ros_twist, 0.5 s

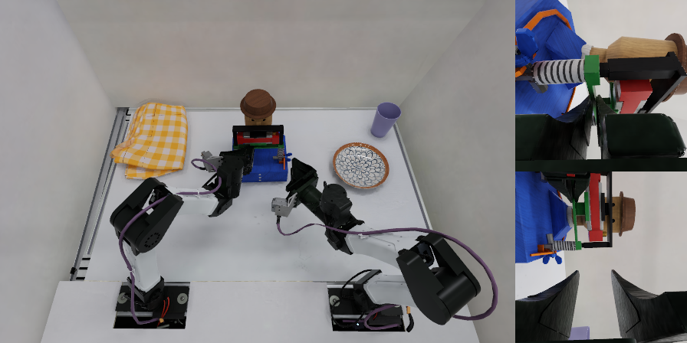R 337 -102 195, 76 65 -6, 8 0 100, 41. L 443 31 145, 98 -8 -19, 19 -1 98, 7. Camera -139 -17 935, 53 2 -85, 1 -100 -2

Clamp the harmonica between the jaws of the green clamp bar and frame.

right_twist: {linear: {x: 0.000, y: 0.000, z: 0.000}, angular: {x: 0.00, y: 0.00, z: 0.00}}
right_gripper: {position: 0.041}
left_twist: {linear: {x: 0.001, y: 0.003, z: -0.002}, angular: {x: 0.01, y: 0.01, z: 0.01}}
left_gripper: {position: 0.015}
